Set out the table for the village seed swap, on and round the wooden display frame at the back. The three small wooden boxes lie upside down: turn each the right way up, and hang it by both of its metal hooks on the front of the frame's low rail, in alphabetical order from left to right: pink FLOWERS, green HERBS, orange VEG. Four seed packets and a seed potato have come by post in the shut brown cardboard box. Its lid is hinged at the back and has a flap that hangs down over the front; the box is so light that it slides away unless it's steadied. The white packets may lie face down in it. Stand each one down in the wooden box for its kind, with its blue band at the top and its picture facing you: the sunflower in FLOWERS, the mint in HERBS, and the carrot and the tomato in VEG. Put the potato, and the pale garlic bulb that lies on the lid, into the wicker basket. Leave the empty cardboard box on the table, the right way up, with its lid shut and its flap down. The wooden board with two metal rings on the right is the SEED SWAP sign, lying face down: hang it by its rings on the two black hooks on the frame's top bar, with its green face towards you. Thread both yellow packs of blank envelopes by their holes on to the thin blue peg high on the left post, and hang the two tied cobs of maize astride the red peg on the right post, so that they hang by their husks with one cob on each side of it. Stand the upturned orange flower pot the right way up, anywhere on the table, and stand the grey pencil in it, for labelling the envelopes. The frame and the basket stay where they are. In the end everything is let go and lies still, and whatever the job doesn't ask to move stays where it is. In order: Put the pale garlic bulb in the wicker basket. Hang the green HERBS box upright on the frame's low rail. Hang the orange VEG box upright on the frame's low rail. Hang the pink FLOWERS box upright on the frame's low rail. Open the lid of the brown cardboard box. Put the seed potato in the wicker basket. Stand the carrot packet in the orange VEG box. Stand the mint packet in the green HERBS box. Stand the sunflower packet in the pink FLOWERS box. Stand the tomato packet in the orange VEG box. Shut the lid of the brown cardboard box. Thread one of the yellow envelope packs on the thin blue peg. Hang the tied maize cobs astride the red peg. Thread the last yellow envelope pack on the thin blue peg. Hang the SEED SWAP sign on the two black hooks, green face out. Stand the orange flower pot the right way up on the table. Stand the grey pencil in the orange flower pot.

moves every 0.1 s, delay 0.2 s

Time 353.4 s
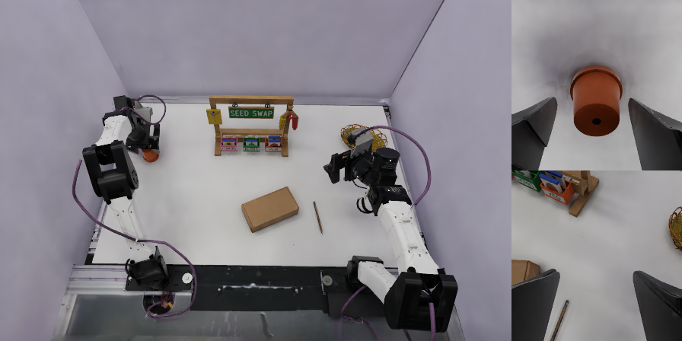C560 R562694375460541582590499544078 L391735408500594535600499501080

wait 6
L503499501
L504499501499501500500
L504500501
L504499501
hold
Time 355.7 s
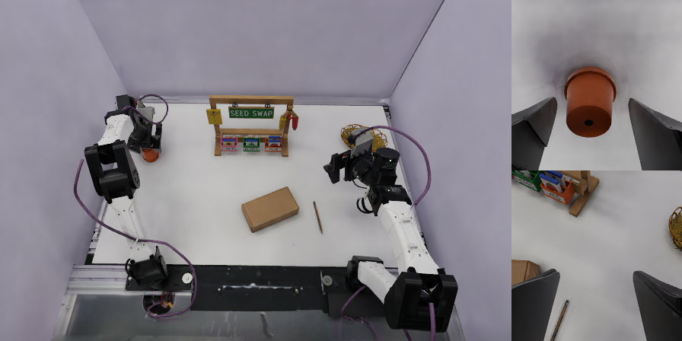C560 R562694375460541582590499544078 L393735409501594534600499500075

R478499499490497519500 L500485499501501500485
R473498499488496522500 L511475495501501496486
R470496498488495524500 L521465492503501492486
R473495498491495520500 L522464492503501492490
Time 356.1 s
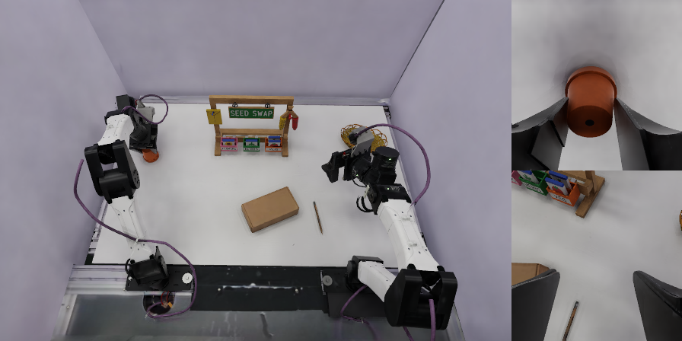C560 R560694375458542580590511542078 L393735408501594533600499500049

R474495498491495519500 L534461492506502487490
R475494498492495518500 L544462490507502484490
R475494499492495518500 L551466488507502481490
R474494498492495519500 L555469485506502479490
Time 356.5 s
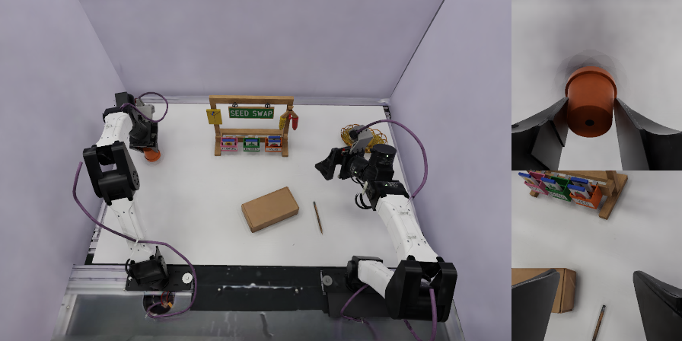C560 R554695374449541576586530541078 L397729406506594533600494501049

R474494498491495519500 L555470487507502478490
R475494498491495519500 L554470488507502478490
R475496497491495519500 L554469490508502478490
R475497496491495519500 L554467492509502477490
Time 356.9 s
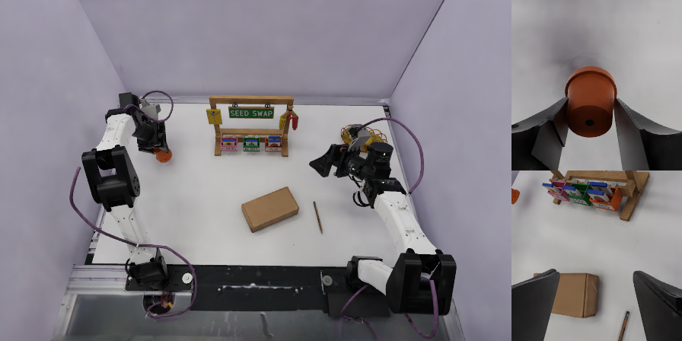C560 R549694374442538572579546540078 L410724402521591535597477500049

R475498495491495519500 L554467492510502477490
R475501494489495519500 L554467491510502477490
R476505493488495519500 L554466491510503477490
R476508492487495518500 L554466492510503477490
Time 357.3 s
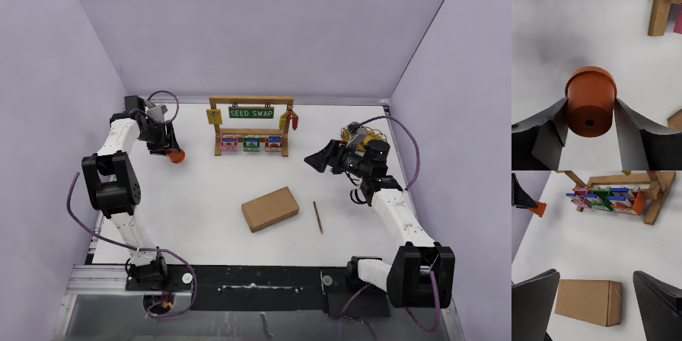C560 R543691375435531569570561538078 L423720398536585538592461500049

R477508492488495518500 L554465492510503477490
R477506492488495518500 L554465490510503476490
R477506492488495518500 L553465490510503477490
R477505492488495518500 L552464490510503476490
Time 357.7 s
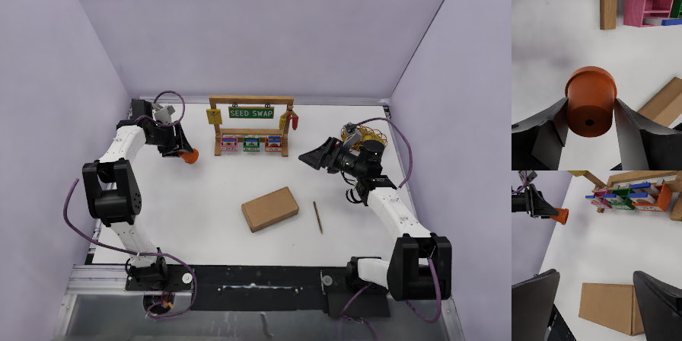C560 R538690375429526566558574533078 L437715394550576541584445498049

R477505492488495518500 L552463491510503476490
R479504492489495518500 L551463491510503476490
R479504492489495518505 L551463490510503476490
R479503492489495518505 L551462489511503476490
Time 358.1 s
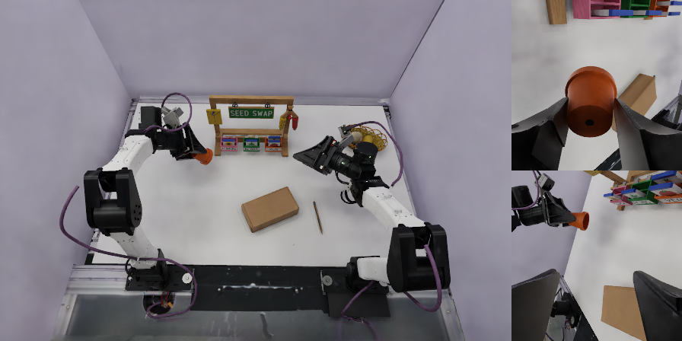C560 R532690375424520562544585527078 L451710391563564543573431497049

R479503492489495518500 L550461489511503476490
R479502492490495518500 L550459489511504476490
R480502492490496518500 L549458489512504476490
R481501492490496517500 L547458489512503477490
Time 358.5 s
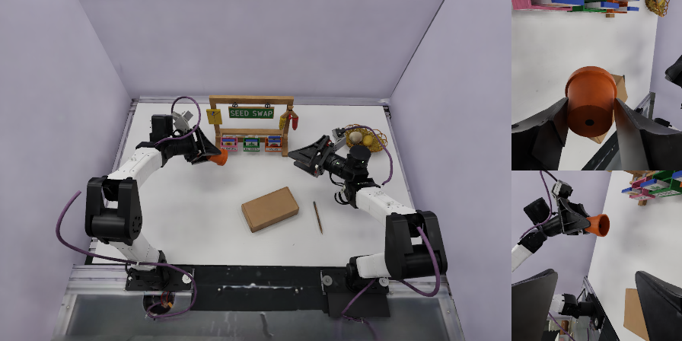C560 R526690375420512559529594520083 L465706387573551546559419495049

R481500492490496517500 L547458487512503477490
R483500493490497517500 L544457488512503477490
R485502494491498516500 L539458489512502479490
R489502495492499513500 L529462492512501482490
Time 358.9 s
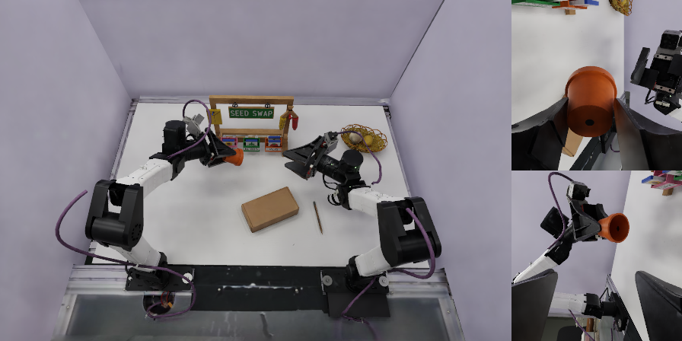C560 R520690374416504555513598513083 L479701383582535546543410492049

R491501496493500511500 L523466495511500485490
R492500497494501510500 L518471496510499487490
R492503497494501508500 L516476496509499489490
R494507497494501507500 L514482495507499491490
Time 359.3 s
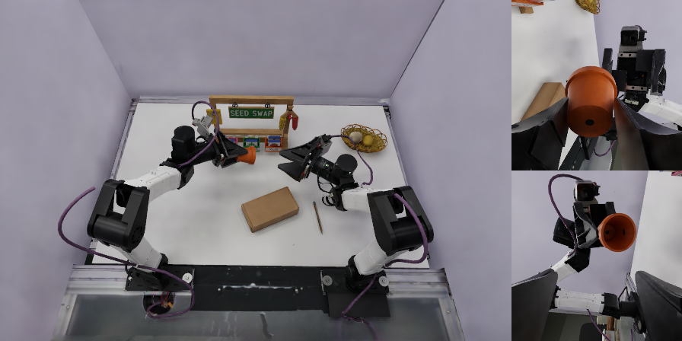C560 R517689373415496553500600507083 L489695381587520546529405487049

R496508497494501506500 L511487496506499493490
R497508498494501505500 L510490497505499494490
R496508497495501504500 L508492497505500494490
R496508497495501504500 L508493496505500495490
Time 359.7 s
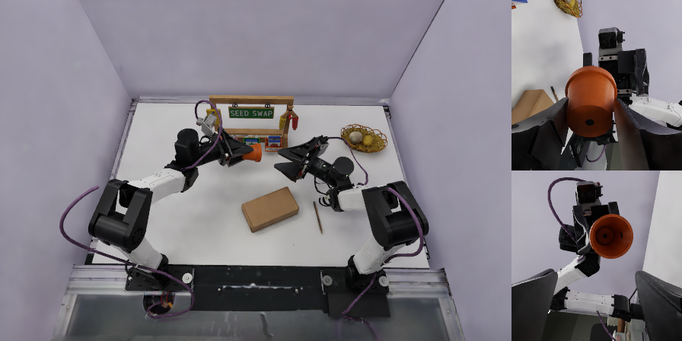C560 R515688373415492552493600504083 L493690380588512547522404484049

R495509497495500504500 L508493495505500495490
R497510498495501503500 L506494495505500496490
R498510498495501502500 L504494496505500497490
R500509498496501501500 L501496498504499497490
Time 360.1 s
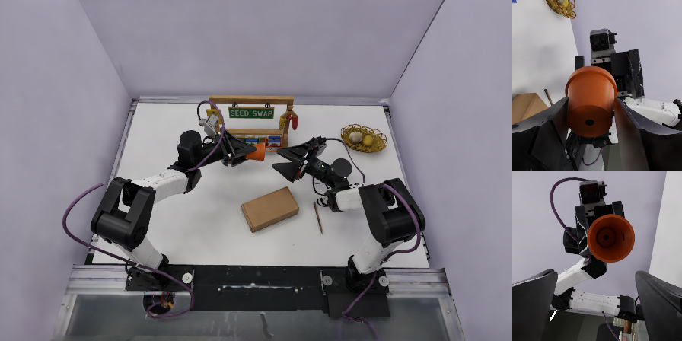C560 R513688373415489552489599503083 L496689379588509547518403484049

R500509498497501500500 L500497498504499498490
R500510498496501500500 L500498497504500498490
R500511498496501499500 L500498497504500499490
R500510498497501499500 L500498497503500499490
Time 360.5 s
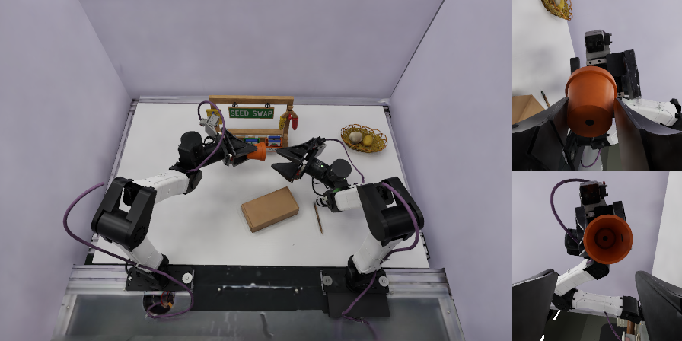C560 R513687373415488552487599502083 L496688379588507547517403483049

R499507499 L501497498
R499504500 L500497499
L500498500
hold
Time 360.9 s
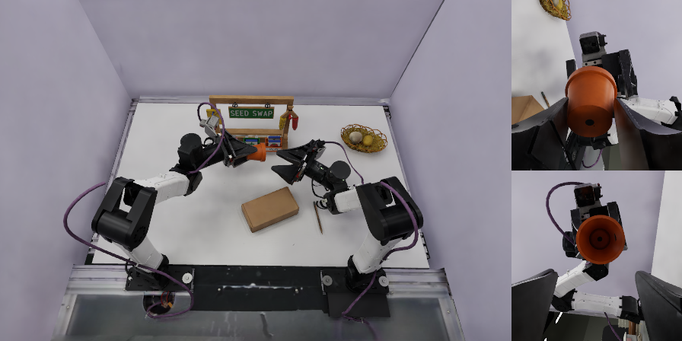C560 R513690372416490553488599499083 L496688379588505547516403481049

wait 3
R496500502500501500500
R492499505
R487498509500502502500
R484497513500503502500
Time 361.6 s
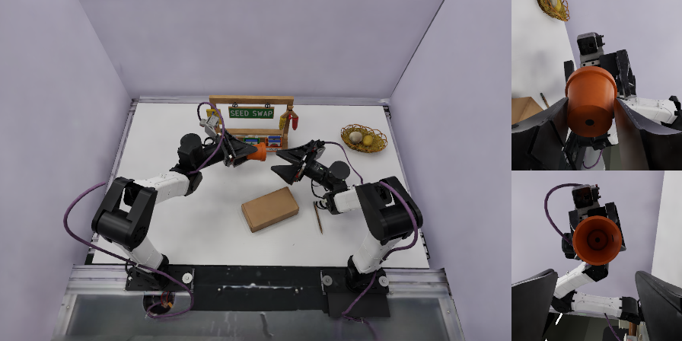C560 R512690372416490553488599499083 L496688379588504547516403480049

R483494517500504503500
R484487518502504503500
R488486517502504503500
R490489515502504503500
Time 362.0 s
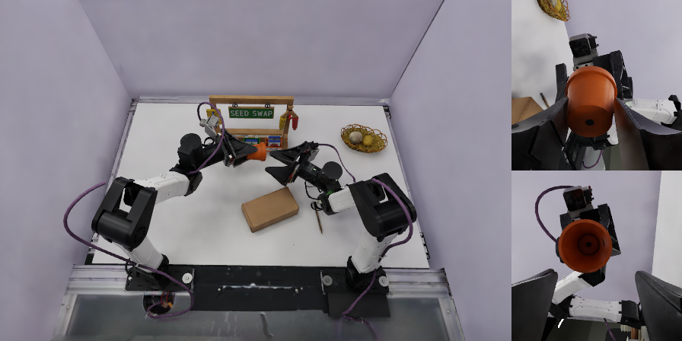C560 R508692374417491555487599497083 L496688379588504547516403480049

R491491514501503502500
R491492513500503502500
R491490513501503502500
R493490511501502502500
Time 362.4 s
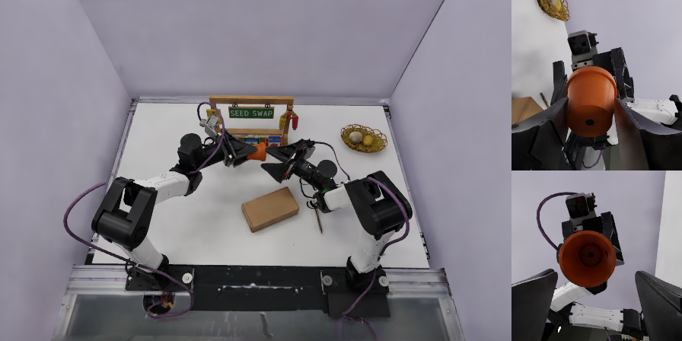C560 R505691376418490557486599498083 L496688379588504547516403480049

R493492511
R494492511
R495492510
R496492508
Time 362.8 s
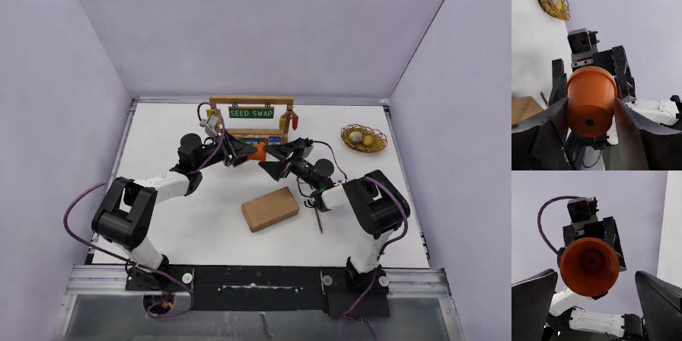C560 R503691378419489558485599498083 L496688379588505547516403481049

R496492506
R497492506
R497492506
R498493505
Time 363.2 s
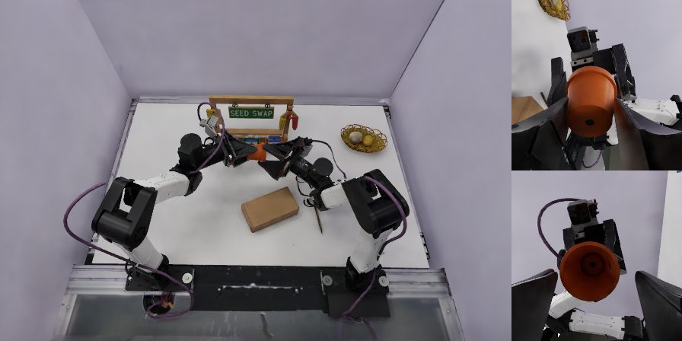C560 R502691378420489559485599498083 L496688379588505547516403481049

R499497503
hold
hold
hold
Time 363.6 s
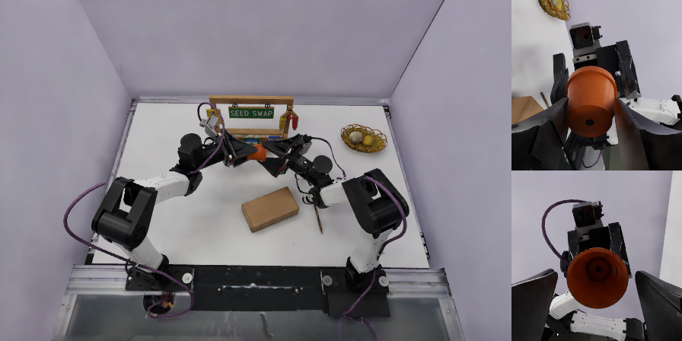C560 R502689380420488558485599499083 L496688379588505547516403481049

hold
hold
R500499500500501501463
R500499500500501501463
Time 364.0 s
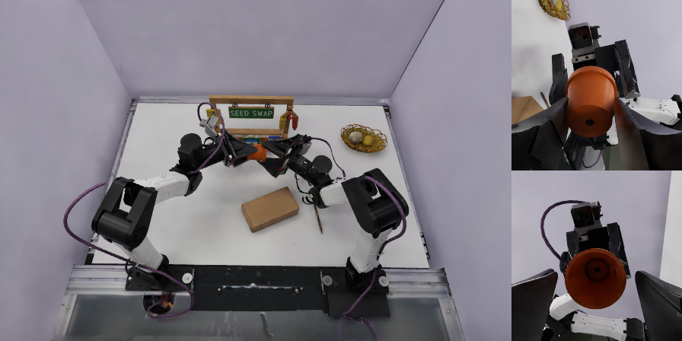C560 R502689380420488558485599498083 L496688379588505547516403481049

R500499500500501501473
R500499499501500501487
R500499499501500501487
R500499499501500500487
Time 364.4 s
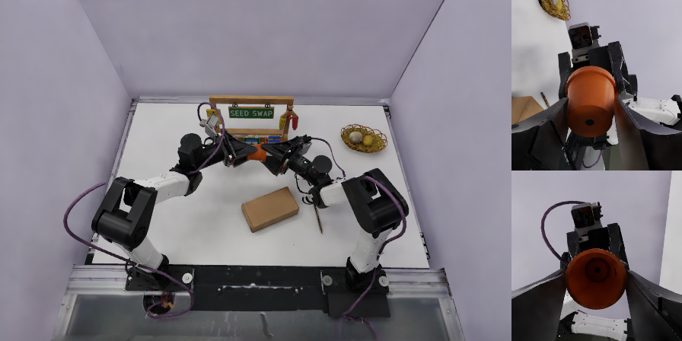C560 R502689380420488559484599498060 L496688379588505547516403481049

L500499500501500500524
L500498499501500500524
L500498499501500500521
L499499499
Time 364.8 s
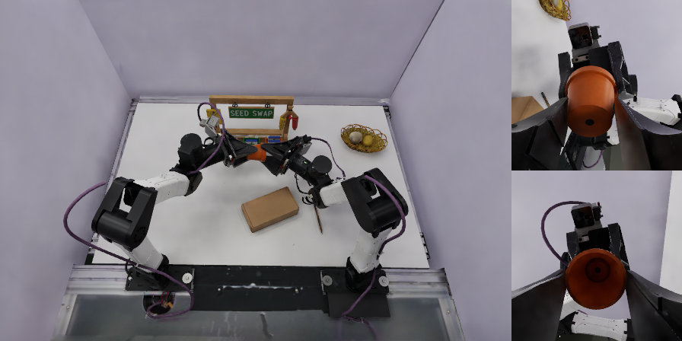C560 R502689380420488559484599498060 L496688379588505547516403481060

R507500495 L492499496
R513501491 L486499492
R522506493502500493490 L474499487502500502500
R529510494503499486490 L463498485504500505500
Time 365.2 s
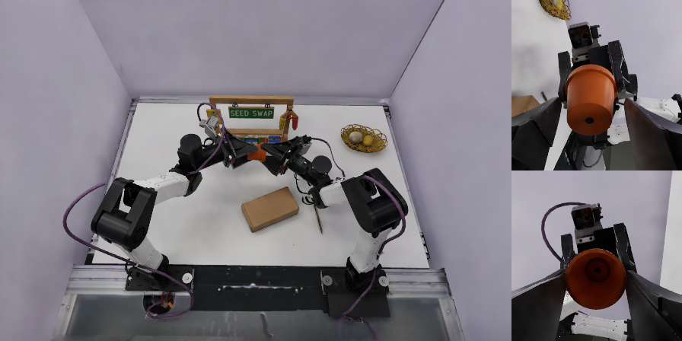C560 R502689380420488559484599498060 L496689378588505548516403481071

R527505497505499487490 L469499488503501505500
R528510497505498481490 L472503490505501511500
R526521496503496476490 L475511492505501517500
R531529498502496471490 L469517493506499523500
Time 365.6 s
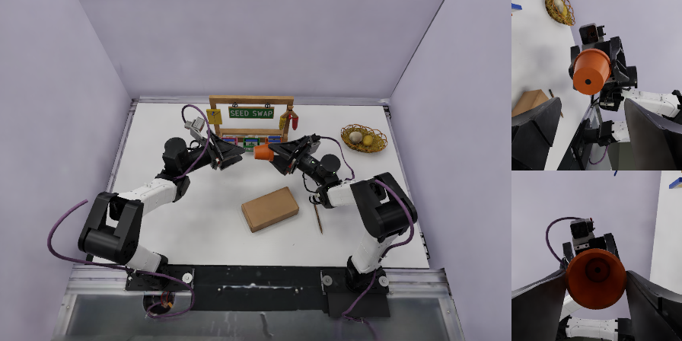C560 R509689381421492561491600502060 L486686375586505552520405476071

R535528501503496469490 L464516495508497525500
R534527501504495468490 L464516495509497527500
R534525501504495468490 L464515497509497527500
R534526500504495468490 L463514499509497527500
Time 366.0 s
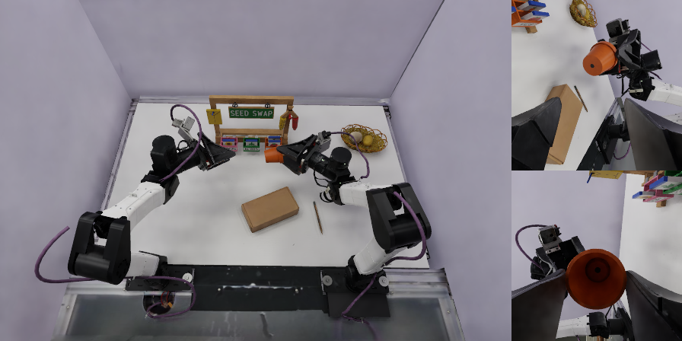C560 R518695382422509562516599505060 L476687374581515556538413468071

R535526499504494469490 L462513500509496527500
R536526498503494469490 L461513500509496527500
R537525498503495469490 L461512500509495527500
R538522498504495469490 L460511500510495527500
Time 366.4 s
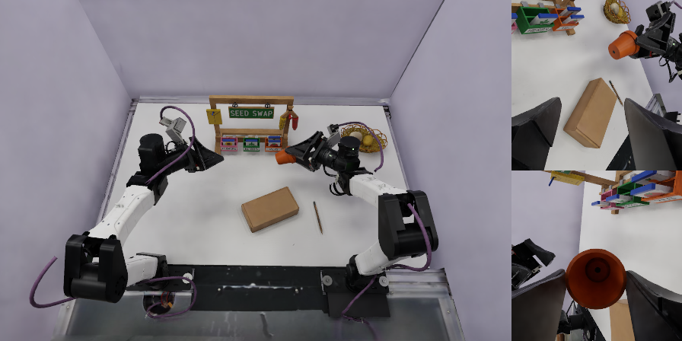C560 R528701386427529562544590509060 L465689373574527562559430461071

R540520499505496469490 L460509500510495527500
R541519501505497469490 L460508500511495527500
R542519502505498469490 L460507501511495527500
R542518502505498469490 L459506501511495527500
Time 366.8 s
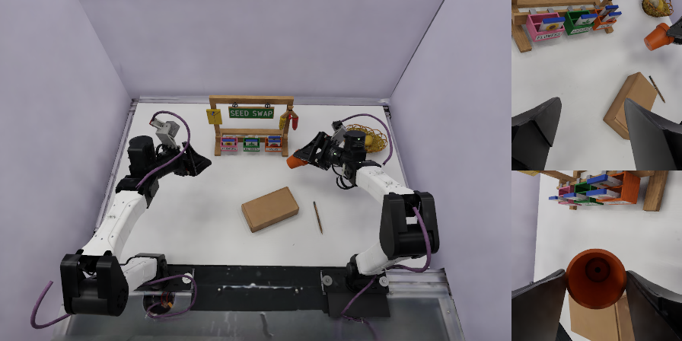C560 R538708387436546561567573514060 L454691372562536570577452457071

R543518503505498469490 L459508501510494527500
R544518504505498469490 L461510500509494525500
R544518505504498469490 L464512499508495523500
R544519506504499469490 L472514498504496518500
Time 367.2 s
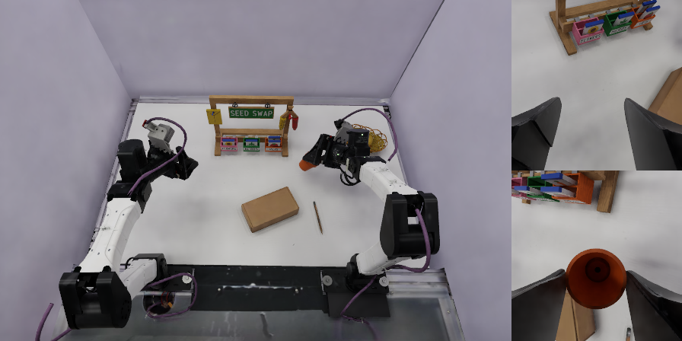C560 R548713389451559564584551518060 L442690373548539579588479457071

R545519507504499469490 L480513499501497512500
R543522506503499471490 L489511500499499507500
R539523505502500474490 L493510500497499503500
R532520504501500480490 L496509500497500501500
